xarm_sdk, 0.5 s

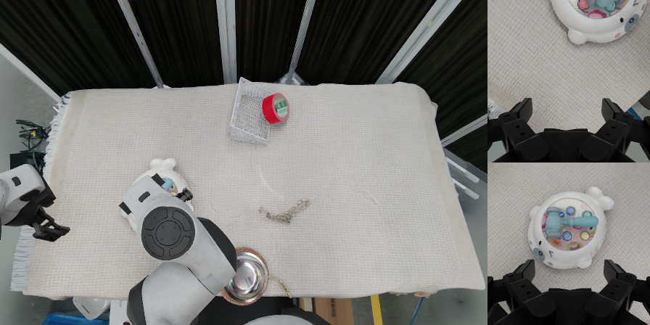R 351 217 202, 23 32 -92, 78 -63 -3, 84. L 312 490 192, 0 -3 -100, -69 -72 2, 84. Camera 249 5 859, 35 4 -93, 9 -100 -1
right.set_servo_cartesian([350.9, 216.8, 201.9, -178.2, -23.3, 50.4])
right.set_gripper_position(845)
left.set_servo_cartesian([311.8, 490.1, 192.5, 179.0, -1.1, -43.5])
left.set_gripper_position(842)

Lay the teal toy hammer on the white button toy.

right.set_servo_cartesian([349.2, 215.7, 202.9, -178.3, -22.6, 50.3])
left.set_servo_cartesian([311.8, 490.0, 192.5, 179.1, -1.1, -43.4])
